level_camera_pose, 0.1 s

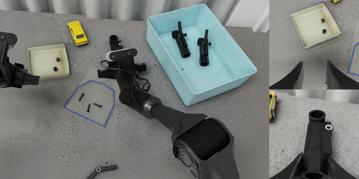R 19 698 518, -21 45 87, 97 -1 24, 30. L -233 551 355, 9 80 59, 99 0 -15, 27. Camera 714, 9 86 51, 99 -11 0
R505675379479545587597499524030 L442638339509580559599500485027

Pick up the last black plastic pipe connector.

R505676379479546586597498524000
